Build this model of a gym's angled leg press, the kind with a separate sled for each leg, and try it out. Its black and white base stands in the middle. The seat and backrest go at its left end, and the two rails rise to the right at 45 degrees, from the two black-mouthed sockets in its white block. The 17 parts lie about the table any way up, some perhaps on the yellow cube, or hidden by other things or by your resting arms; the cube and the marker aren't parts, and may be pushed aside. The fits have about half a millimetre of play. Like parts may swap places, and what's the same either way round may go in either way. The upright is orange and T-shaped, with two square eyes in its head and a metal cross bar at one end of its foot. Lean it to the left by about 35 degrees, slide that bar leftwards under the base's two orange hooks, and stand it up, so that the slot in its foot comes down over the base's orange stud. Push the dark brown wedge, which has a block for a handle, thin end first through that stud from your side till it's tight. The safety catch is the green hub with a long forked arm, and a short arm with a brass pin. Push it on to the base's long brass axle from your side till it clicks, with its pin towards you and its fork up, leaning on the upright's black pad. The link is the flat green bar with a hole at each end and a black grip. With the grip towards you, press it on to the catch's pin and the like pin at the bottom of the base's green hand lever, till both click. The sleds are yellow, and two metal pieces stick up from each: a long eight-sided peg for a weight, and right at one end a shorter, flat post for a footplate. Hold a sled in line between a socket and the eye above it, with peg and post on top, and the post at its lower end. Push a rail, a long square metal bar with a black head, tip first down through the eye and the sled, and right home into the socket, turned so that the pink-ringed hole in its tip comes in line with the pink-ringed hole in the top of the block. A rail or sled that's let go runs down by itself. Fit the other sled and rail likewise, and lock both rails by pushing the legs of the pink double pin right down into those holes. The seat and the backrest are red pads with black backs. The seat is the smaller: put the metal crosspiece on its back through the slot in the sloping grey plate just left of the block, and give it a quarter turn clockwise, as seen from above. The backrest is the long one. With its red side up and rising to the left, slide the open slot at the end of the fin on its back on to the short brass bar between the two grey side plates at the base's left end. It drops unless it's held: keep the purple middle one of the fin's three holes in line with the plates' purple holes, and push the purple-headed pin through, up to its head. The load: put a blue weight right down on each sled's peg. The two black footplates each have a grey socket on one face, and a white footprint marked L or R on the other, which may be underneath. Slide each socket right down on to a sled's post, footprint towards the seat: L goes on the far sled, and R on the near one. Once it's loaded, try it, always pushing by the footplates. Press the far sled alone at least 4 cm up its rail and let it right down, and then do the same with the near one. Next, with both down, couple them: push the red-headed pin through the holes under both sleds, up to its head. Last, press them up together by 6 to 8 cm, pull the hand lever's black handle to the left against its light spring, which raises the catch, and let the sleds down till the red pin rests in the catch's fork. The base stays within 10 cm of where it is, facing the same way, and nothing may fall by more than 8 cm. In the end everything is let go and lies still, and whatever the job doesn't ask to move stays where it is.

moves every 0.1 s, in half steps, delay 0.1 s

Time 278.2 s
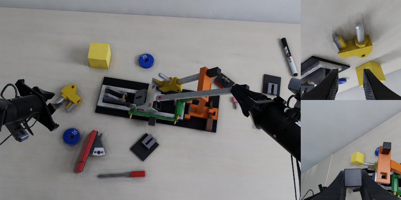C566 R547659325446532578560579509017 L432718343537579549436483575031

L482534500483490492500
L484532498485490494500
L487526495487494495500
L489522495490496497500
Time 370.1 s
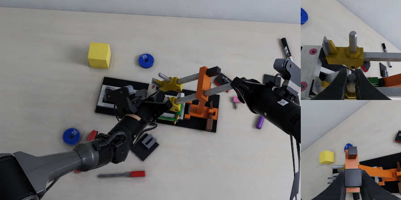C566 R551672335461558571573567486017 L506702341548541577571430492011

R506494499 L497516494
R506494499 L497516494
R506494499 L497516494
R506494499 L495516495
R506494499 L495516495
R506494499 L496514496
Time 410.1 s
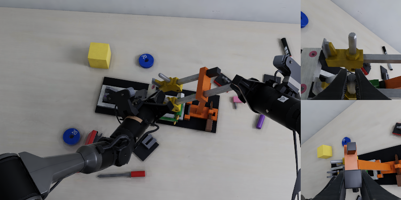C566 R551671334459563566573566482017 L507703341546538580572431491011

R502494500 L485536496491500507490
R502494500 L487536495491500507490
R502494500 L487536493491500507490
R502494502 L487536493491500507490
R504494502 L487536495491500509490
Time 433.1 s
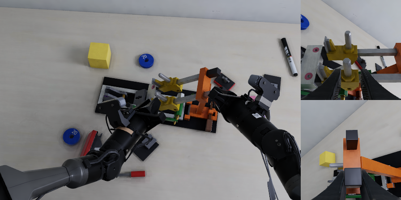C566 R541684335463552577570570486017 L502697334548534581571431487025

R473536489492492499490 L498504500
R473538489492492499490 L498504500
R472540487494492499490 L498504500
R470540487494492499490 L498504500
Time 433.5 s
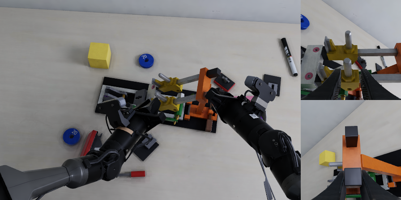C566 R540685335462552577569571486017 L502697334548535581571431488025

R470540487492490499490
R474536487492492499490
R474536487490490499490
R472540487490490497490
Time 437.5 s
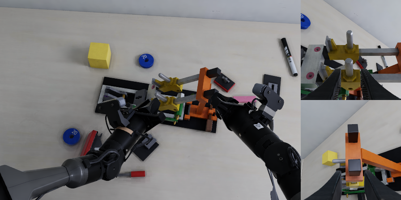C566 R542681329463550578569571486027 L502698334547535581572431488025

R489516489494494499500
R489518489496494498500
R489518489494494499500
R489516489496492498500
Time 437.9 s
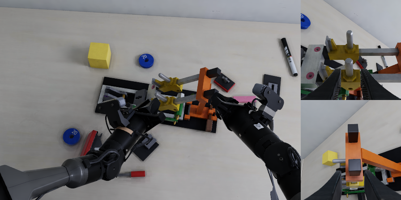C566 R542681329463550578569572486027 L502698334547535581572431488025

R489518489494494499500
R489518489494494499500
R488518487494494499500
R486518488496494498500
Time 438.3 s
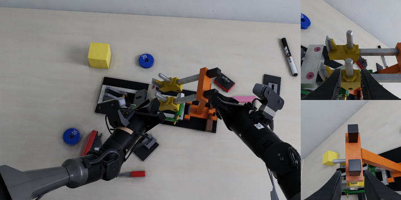C566 R542681329463550578568572486027 L502698334547535581572431488025

R487516489496494498500
R487516489496492498500
R489516489496494498500
R487516489496494498500
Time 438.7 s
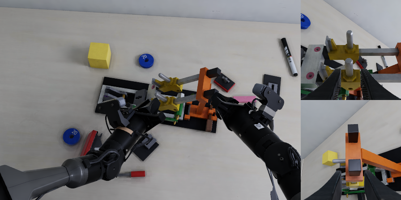C566 R542681329463550578569572487027 L502698334547535581572431488025

R488518487494494499500
R489518489494494499500
R489516489494494499500
R493514491496496498500
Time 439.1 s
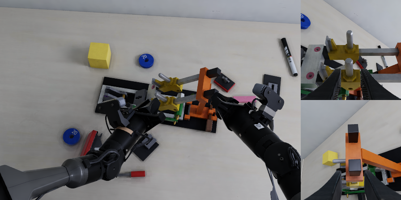C566 R542681329463550578568572486027 L502698334547535581572431488025

R493514491496496498500
R493512491496496498500
R493514491496496498500
R493514491496496498500
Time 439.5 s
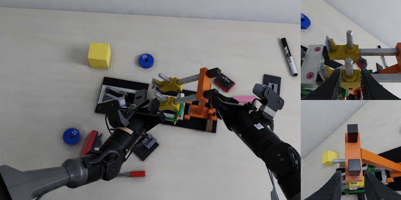C566 R542681329463550578569571486027 L502698334547535581572431488025

R493514491496496498500
R491514491496496498500
R491514493496496498500
R491514493496496498500
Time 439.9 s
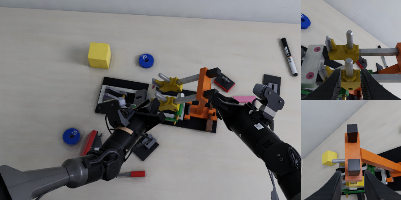C566 R542681329464551578568571486027 L502698334547535581572431488025

R491512493496494498500
R491512493496494498500
R491514491496494498500
R489512491496494498500
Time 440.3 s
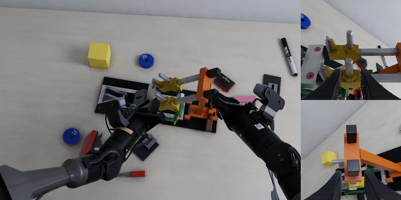C566 R542681329464551578568571485027 L502698334547535581572431488025

R489514491498494498500
R489514491496494498500
R489514491496494498500
R491514491496494498500
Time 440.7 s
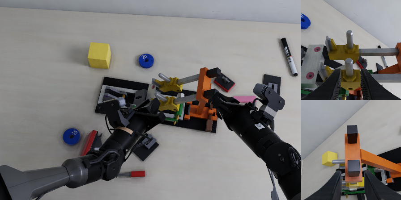C566 R542681329464550578568572486027 L502698334547535581572431488025

R489514491496494498500
R489514491496494498500
R489514491496494498500
R489514491496494498500
R489514491496494498500
R489514491496494498500
R489514491496494498500
R489514491496494498500
R491512491
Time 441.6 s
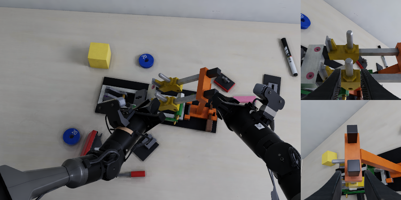C566 R542681329463550578569571486027 L502698334547535581572431488025

R495510495
R498508496
R498506498
R498506498
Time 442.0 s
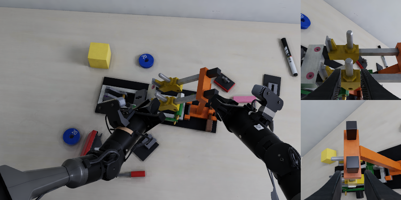C566 R542682329462551577569571487027 L502698334547535581572431488025

R498504498
R498504498
R501518488498500496500
R503532477495500491500
R506554469494500483500
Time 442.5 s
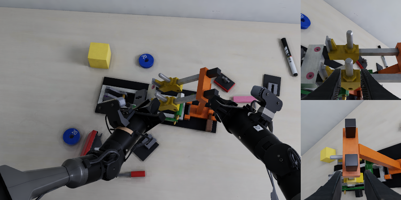C566 R541683327462553576570570487027 L502698334547535581572431488025

R512568466495502478500
R511552477498502482500
R510546483498502484500
R507542489496502486500
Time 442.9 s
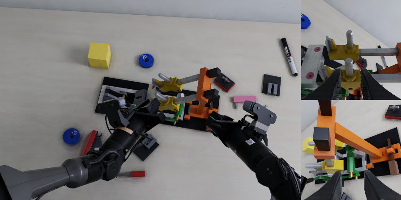C566 R542694322467560573577562484027 L502698334547535581572431488025

R522516512509510487500
R536488532521520489500
R529506527516516486473
R514540512506510485473
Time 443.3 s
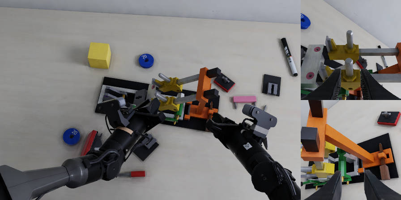C566 R546695323474557578581557484020 L502698334547535581572431488025

R500576498494504483487
R495590493492502483500
R495590493492502483500
R493584495494502485500
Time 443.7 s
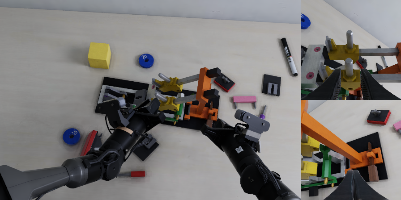C566 R546706322482561577585549481000 L502698334547535581572431488025

R492574499494502487500
R494564499497502490500
R496542500499502494500
R496534500500502496500
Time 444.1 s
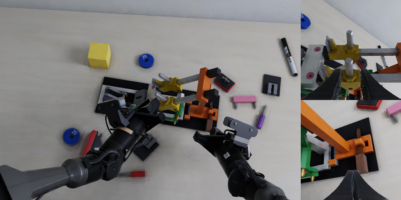C566 R545718321487566574589542479000 L502698334547535581572431488025

R496530500500502496500
R498530498498500496500
R498528498498500496500
R498524498
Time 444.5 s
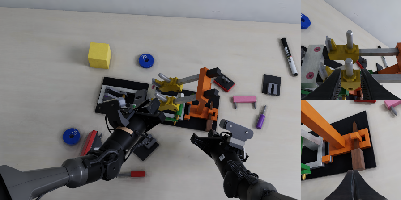C566 R544723321488567573589539478000 L502698334547535581572431488025

R498518498
R500516498500502498500
R500518498
R500520498500500496500
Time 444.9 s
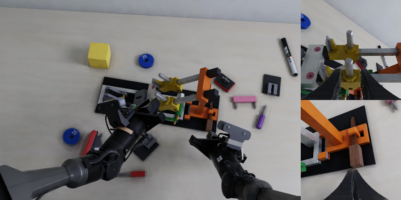C566 R544726321489568572590538478000 L502698334547535581572431488025

R502516498
R500510498
R500506500
R500504500
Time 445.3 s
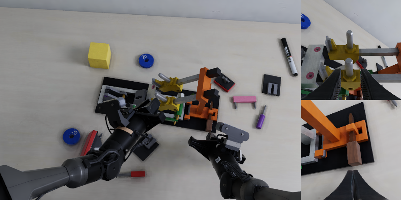C566 R543727320490569572590537478000 L502698334547535581572431488025

R502504500
R502504500
R502504500
hold
R502504500
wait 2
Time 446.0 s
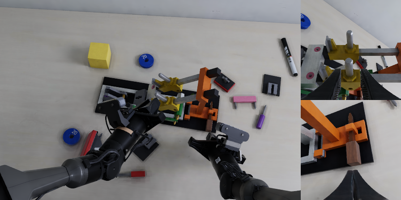C566 R544728320490569572590537478000 L502698334547535581572431488025

hold
hold
hold
R498504504
R499508508
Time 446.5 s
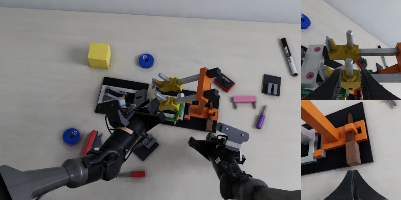C566 R544728320490568572590537478000 L502698334547535581572431488025

R501508510
R500508514
R500506520
R500504520
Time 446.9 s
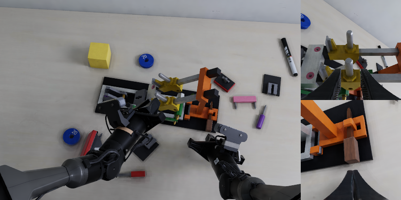C566 R544731320490570571591535478000 L502698334547535581572431488025

R501498524
R501496524
R501494524
R501492524
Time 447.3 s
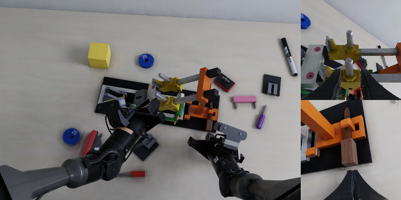C566 R544732322490570571591535478000 L502698334547535581572431488025

R501490526
R501492524
R501494522
R501494522
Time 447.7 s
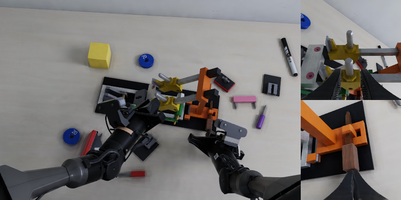C566 R544732324490569572591536478000 L502698334547535581572431488025

R501494522
R503496524
R500500500500500500500
hold
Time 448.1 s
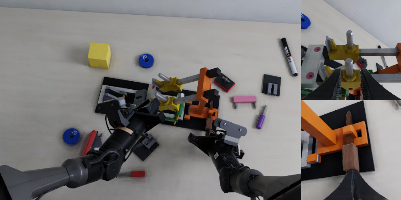C566 R544732325489569571591536479000 L502698334547535581572431488025

hold
hold
R499488490
R497478478500504502500
R499460478502498502500
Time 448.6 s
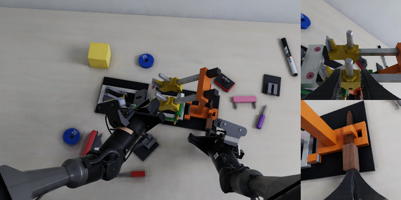C566 R544731324489569572591536479000 L502698334547535581572431488025

R504446481504492502500
R523440507499482492540
R546440531494476483540
R556454550491478477540
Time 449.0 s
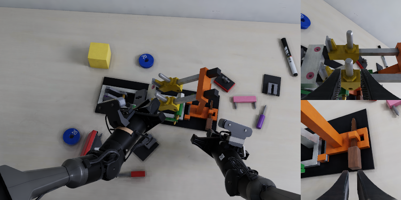C566 R546724323487569571592535482020 L502698334547535581572431488025

R557464560491482477540
R553474556493488479540
R539482540496492484531
R523490525497496490515
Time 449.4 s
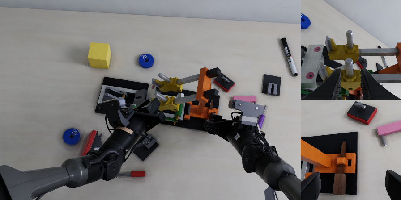C566 R554719332489573567596525489082 L502698334547535581572431488025

R509512491483496494500
R502532464470494498500
R519524488471494491500
R539508526476492487500
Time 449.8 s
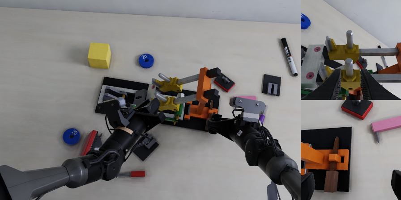C566 R556722330489580559597521489091 L502698334547535581572431488025

R539492540489494489500
R546494549482492486500
R552504550472490485500
R540504535477494489500
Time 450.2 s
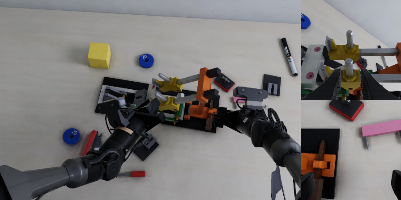C566 R562723336493587550599514491091 L502698334547535581572431488025

R542504535474490487500
R538504536475490489500
R536502534477490489500
R530500531479492492500
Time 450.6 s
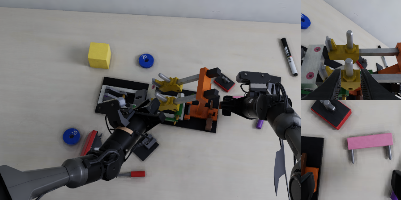C566 R568725343496593536600507494091 L502698334547535581572431488025

R525500527481492492500
R523498525483492494500
R518496520485494496500
R516496516488496497500
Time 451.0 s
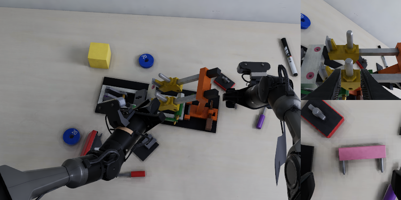C566 R571726348498596527600503498091 L502698334547535581572431488025

R516496514490496497500
R516496512490496497500
R516494512492496497500
R516494512492496497500
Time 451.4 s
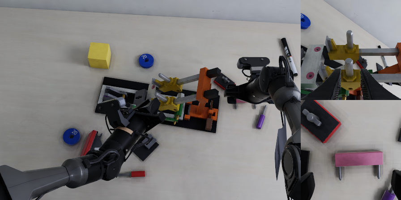C566 R572727350498598521600502500091 L502698334547535581572431488025

R516494512492496497500
R513492507494496497500
R512492503
R510490501
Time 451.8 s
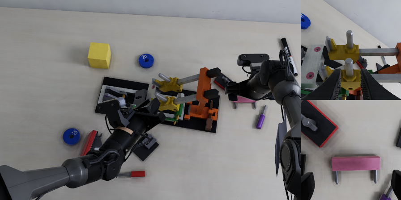C566 R573728352498599517600501501091 L502698334547535581572431488025

R508490501
R508490501
R508490501
R508490501
R508490501
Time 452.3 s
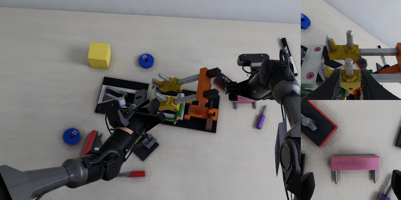C566 R573728352499599517600501502091 L502698334547535581572431488025

R506492501
R504494500
R502496500
hold
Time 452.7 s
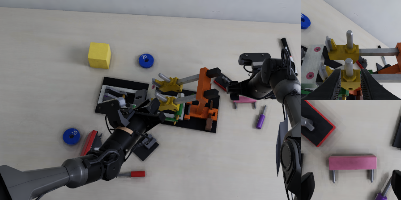C566 R574727352499599516600501502091 L502698334547535581572431488025

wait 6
R500512502
R500526504
R501526506
R501534506
R500536502
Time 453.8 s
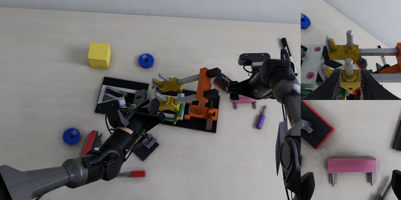C566 R575728353499599517600501502091 L502698334547535581572431488025

R500530500
R500528500
R500530498
R500532498
